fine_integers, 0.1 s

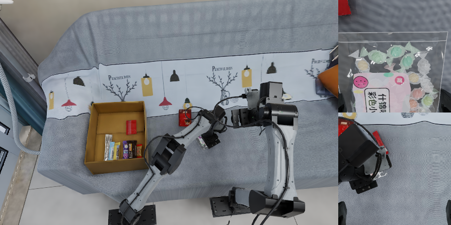R 273 -271 303, 48 1 -88, 2 -100 -1, 98. L 326 -170 14, 4 -13 -99, -93 -37 1, 90. Camera -89 48 985, 53 -3 -85, -10 -99 -3
27317,-27110,30328,-30345,-223,-7682,9820,32561,-16957,1424,25242,-17104,1691,8952

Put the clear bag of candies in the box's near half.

27302,-27111,30340,-30341,-206,-7686,9820,32557,-16836,1924,25243,-17105,1688,8270
